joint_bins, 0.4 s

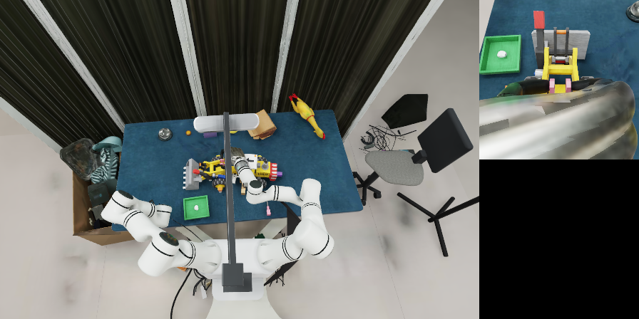R joints 57 -115 56 -95 169 -68 104, 446 57 156, -1 72 -70, 100 1 0, 24, tips -5 92 120, -20 114 148, -18 82 83, -33 77 73, -53 77 67. L joints -45 -86 0 -93 -32 95 -25, 314 536 71, 74 11 -66, -15 99 0, 26, tips -5 93 136, 14 116 159, 19 77 104, 39 77 99, 54 76 80. Camera -154 7 1356, 45 -3 -89, -6 -100 0

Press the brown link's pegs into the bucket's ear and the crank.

128 128 128 128 128 128 128 0 128 128 128 128 128 128 128 128 128 128 128 128 128 128 128 129 125 128 131 126 129 128 86 128 128 128 128 128 128 128 128 128 128 128 128 128 128 128
